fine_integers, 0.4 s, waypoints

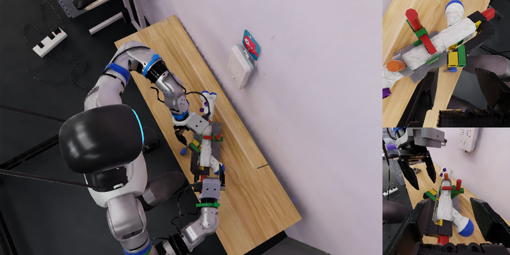R 239 -66 190, 33 91 -25, 94 -34 1, 60. L 213 53 153, 12 -51 -85, -81 -55 21, 56. Camera 148 -161 1067, 8 26 -96, 95 -30 0
23881,-6625,18999,-16717,-11769,-13060,6000,21342,5328,15349,24013,-11832,4848,5581

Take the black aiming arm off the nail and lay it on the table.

23883,-6629,19001,-16715,-11759,-13081,6006,21518,3212,12050,24093,-11915,4980,5562
